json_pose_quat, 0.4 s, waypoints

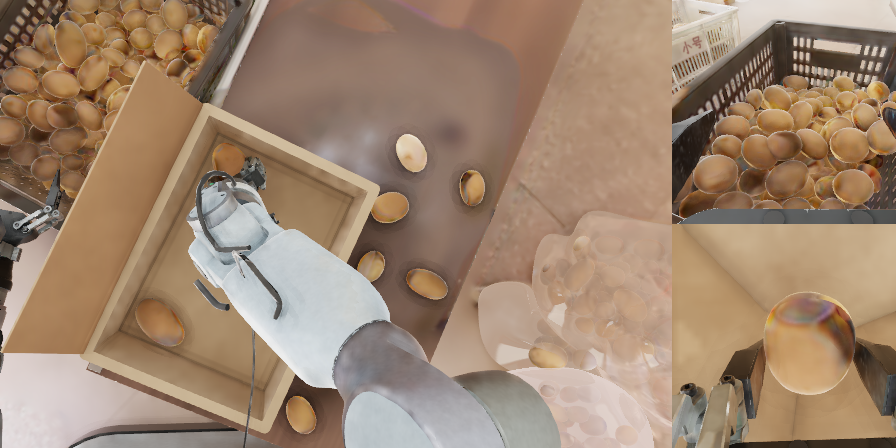R 543 -100 73, 41 7 -91, -49 86 -15, 55. L 543 207 103, 95 -16 -27, -16 -99 0, 101. Camera 437 -155 1000, 2 -12 -99, 0 -99 12
{"right": {"position": [0.543, -0.100, 0.073], "rotation": [0.210, -0.262, 0.942, -0.019], "gripper": 0.055}, "left": {"position": [0.543, 0.207, 0.103], "rotation": [0.051, 0.795, -0.065, 0.600], "gripper": 0.101}}

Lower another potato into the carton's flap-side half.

{"right": {"position": [0.550, -0.095, 0.045], "rotation": [0.211, -0.261, 0.942, -0.020], "gripper": 0.042}}
